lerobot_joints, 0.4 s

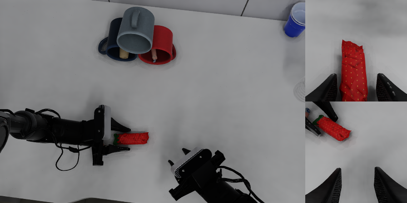R joints 41 100 -23 1 -31 -1, 242 -56 74, 52 55 -65, 72 -69 -1, 37. L joints -10 124 -41 81 -53 -12, 284 88 21, 11 -82 -57, -99 -12 -1, 43. Camera 105 -9 874, 32 4 -95, 13 -99 0
{"right_j1.pos": 41.4, "right_j2.pos": 99.9, "right_j3.pos": -22.6, "right_j4.pos": 0.6, "right_j5.pos": -30.8, "right_j6.pos": -1.2, "right_grip.pos": 37, "left_j1.pos": -10.5, "left_j2.pos": 123.7, "left_j3.pos": -40.9, "left_j4.pos": 81.0, "left_j5.pos": -53.1, "left_j6.pos": -12.3, "left_grip.pos": 43}

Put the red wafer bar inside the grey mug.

{"right_j1.pos": 41.4, "right_j2.pos": 99.9, "right_j3.pos": -22.6, "right_j4.pos": 0.6, "right_j5.pos": -30.8, "right_j6.pos": -1.2, "right_grip.pos": 38, "left_j1.pos": -10.4, "left_j2.pos": 124.7, "left_j3.pos": -40.9, "left_j4.pos": 79.4, "left_j5.pos": -52.6, "left_j6.pos": -10.9, "left_grip.pos": 29}
